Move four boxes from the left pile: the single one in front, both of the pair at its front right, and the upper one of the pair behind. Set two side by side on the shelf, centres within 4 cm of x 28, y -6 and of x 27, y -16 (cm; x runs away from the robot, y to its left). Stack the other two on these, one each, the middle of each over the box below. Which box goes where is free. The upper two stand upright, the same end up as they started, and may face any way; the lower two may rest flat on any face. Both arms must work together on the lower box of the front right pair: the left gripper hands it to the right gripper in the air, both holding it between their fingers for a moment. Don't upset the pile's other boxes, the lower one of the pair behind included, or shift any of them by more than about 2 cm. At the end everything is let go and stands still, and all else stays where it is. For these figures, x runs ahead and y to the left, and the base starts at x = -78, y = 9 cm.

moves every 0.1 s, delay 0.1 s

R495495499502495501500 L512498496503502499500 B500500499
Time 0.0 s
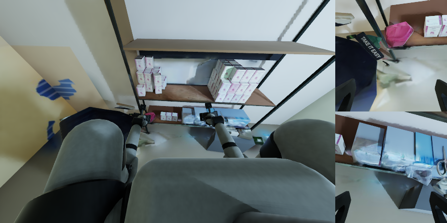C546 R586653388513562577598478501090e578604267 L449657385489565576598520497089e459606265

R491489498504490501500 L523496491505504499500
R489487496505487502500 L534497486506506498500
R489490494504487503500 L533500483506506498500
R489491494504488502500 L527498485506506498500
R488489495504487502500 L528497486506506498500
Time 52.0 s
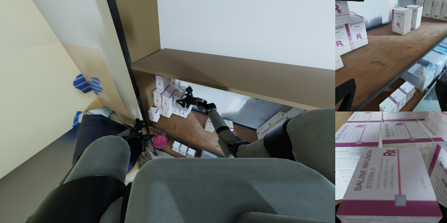C547 R522619400418526552554500584061e573594285 L478634339594516530530500405090e429593241

R501500500499500500490
R501500500500500500490
R500500500500500500490
R500500500500500500495
R500500500500500500495
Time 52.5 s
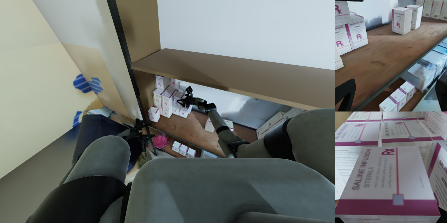C547 R522619401418526552554500584056e574595284 L478634339594516530530500405090e429593241

R509492494500501500495
R518483488500503500505
R527482482501506500500
R534491480500508500500
R532499477498508500500
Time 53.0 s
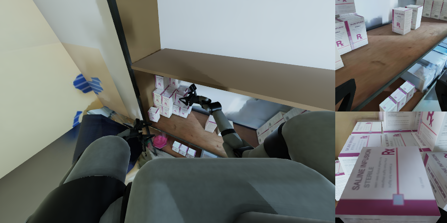C547 R530611395422525557559499581056e578598277 L478634339594516530530500405090e429593241

R532500477498510500500
R532496479499511500500
R532497479500512500500
R532500479500514500500
R532503479499515501500
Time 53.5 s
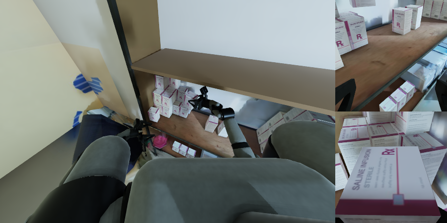C547 R546609386435526572574499567056e582603262 L478634339594516530530500405090e429593241

R525505484499512501500
R526503484499512500500
R529501482499515500500
R526497486501512500500
R523502485500512501500
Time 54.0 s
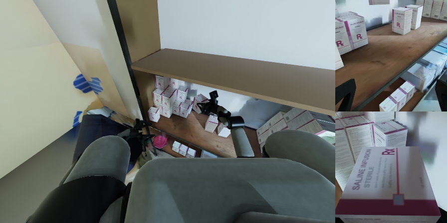C547 R561610379454527585588498548056e580607250 L478634339594516530530500405090e429593241

R528501483500515501500
R525499486500513501500
R523501485500512501500e496502483
R528500483500514501500e494502481
R525497486500512500500
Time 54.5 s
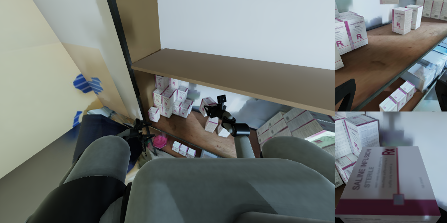C547 R574609372475526593596498526056e575609241 L478634339594516530530500405090e429593241

R524502485499512501500
R528500483500514501500
R526499485501513500500
R524501485500513501500
R528499483500515501500e492501489
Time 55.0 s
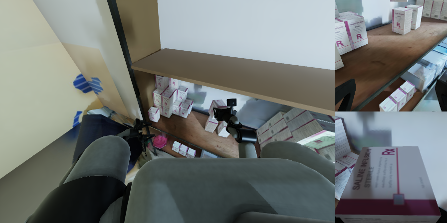C547 R587610365495527596600499505056e570611235 L478634339594516530530500405090e429593241

R526498485501512500500e497500490
R524500485500511500500
R528499484500514500500
R525497486501513500500
R520502487501511500500
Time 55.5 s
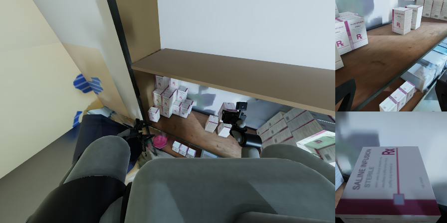C547 R601610358518526595598499482056e566611232 L478634339594516530530500405090e429593241

R521504487500511500500
R522504487500510500500e497500495
R516504490500508500500e500500496
R509507494500504500500
R504510497
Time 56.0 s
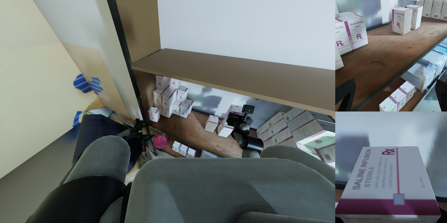C547 R609612353531526591595499468056e563611231 L478634339594516530530500405090e429593241

R502510498500501500500
R501508498
R501507498
R502506498500501499500
R502507498
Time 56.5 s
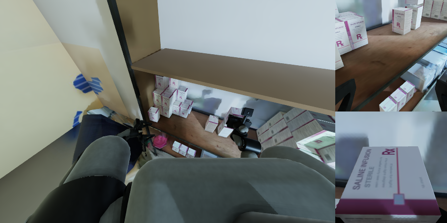C547 R610616353532526591594499467056e563611230 L478634339594516530530500405090e429593241

R501505498
R501503498
hold
hold
hold
